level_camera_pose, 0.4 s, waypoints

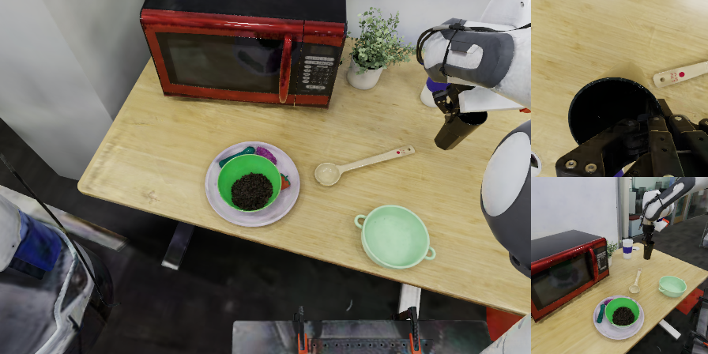R 435 702 519, 8 100 0, -100 8 -1, 4. Camera 889, 0 89 46, 100 0 0
R609676380508600500400508499004

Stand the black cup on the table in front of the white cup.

R618681395509600500400509500000
